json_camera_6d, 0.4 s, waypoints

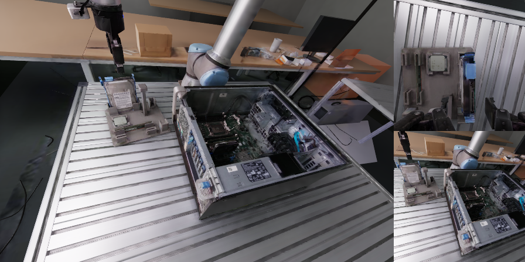R -267 -223 531, -17 66 73, -46 -71 53, 51. Camera 496, 18 -66 -73
{"arm": {"position": [-0.267, -0.223, 0.531], "rotation": [-0.870, 0.249, -0.425, -0.462, -0.710, 0.531], "gripper": 0.051}}

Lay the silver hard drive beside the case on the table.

{"arm": {"position": [-0.281, -0.216, 0.539], "rotation": [-0.867, 0.254, -0.429, -0.469, -0.709, 0.527], "gripper": 0.051}}
